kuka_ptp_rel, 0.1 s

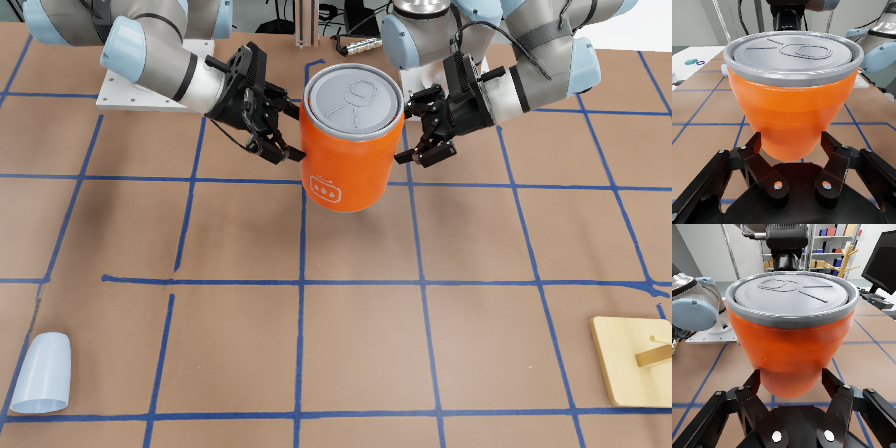R joints 93 -95 134 -134 -36 -85, 362 0 207, 0 82 -57, 100 0 0, 89. L joints -68 -76 -132 -89 41 124, 362 156 208, 0 -82 -58, -100 0 0, 89. Camera 870 7 807, -49 7 -87, 2 100 6

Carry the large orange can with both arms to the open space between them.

R: PTP_REL {A1 -0.02, A2 2.09, A3 0.73, A4 -2.80, A5 -0.01, A6 -0.02}
R: GRIP(88.2)
L: PTP_REL {A1 -0.06, A2 -1.71, A3 -1.09, A4 2.87, A5 -0.02, A6 -0.09}
L: GRIP(88.5)
